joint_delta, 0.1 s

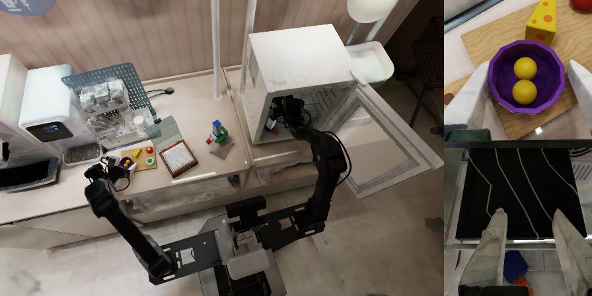R joints -1 111 -68 -18 -6 0, 522 -356 223, 87 -10 -48, -11 -99 1, 41. L joints 26 142 -75 -22 -49 38, 509 436 35, 71 -47 -53, -55 -83 0, 75. Camera -51 93 1136, 41 -12 -90, -28 -96 0

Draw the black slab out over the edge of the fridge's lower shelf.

R502488541484497500499 L500500500500500500501
